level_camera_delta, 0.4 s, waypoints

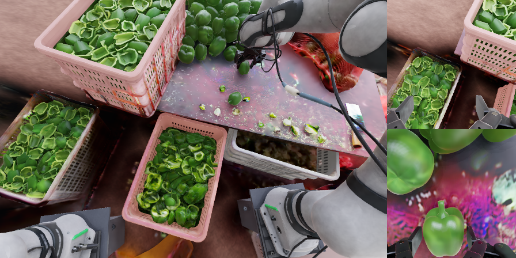R 311 669 624, 1 100 0, 100 -1 6, 69. L -477 303 206, -7 88 48, 99 1 13, 89. Camera 702, 6 93 37, 100 -6 0

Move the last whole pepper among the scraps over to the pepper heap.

R494498501499503501509
